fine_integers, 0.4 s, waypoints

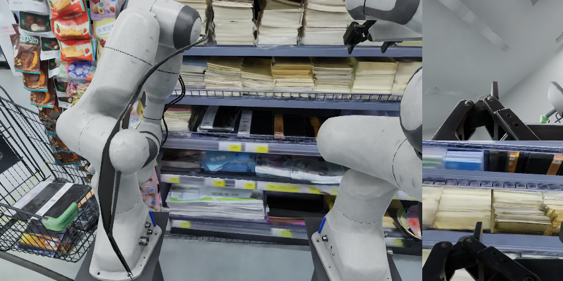R 352 -367 420, 51 -2 -86, 0 100 -2, 88. L 205 549 291, 5 73 68, 73 44 -52, 60. Camera -527 -11 732, 81 10 -58, 9 -100 -5
35219,-36662,41994,-66,26022,-240,8755,20480,54930,29145,-7892,-2888,-7982,6038

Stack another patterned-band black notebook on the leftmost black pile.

35218,-36664,41994,-65,26022,-240,8760,11991,57109,34625,-5675,-5147,-7933,6014
